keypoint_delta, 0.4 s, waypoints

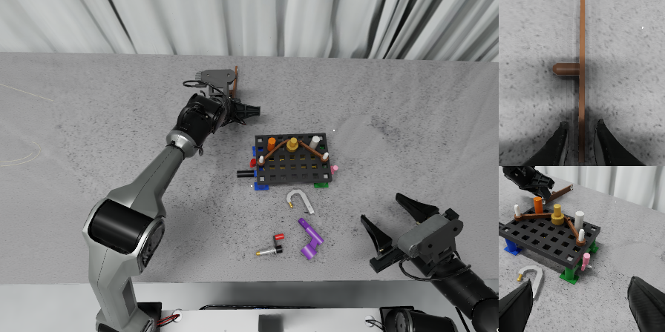R 250 580 143, -44 38 82, 85 -10 51, 70. L -47 707 443, 15 77 62, 99 -15 -6, 19. Camera 740, 0 93 37, 100 0 0

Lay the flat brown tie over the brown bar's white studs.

R500500500496500498504500502 L505516517496498504505496503
